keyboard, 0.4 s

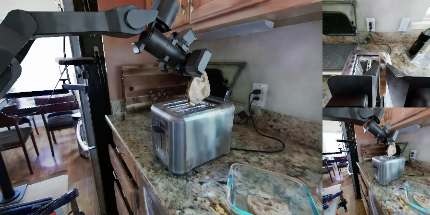R 109 45 486, 75 52 41, 48 -1 -87, 9. Camera 351, -1 29 96, 100 2 0

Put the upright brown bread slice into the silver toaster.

> a2 w7 x1
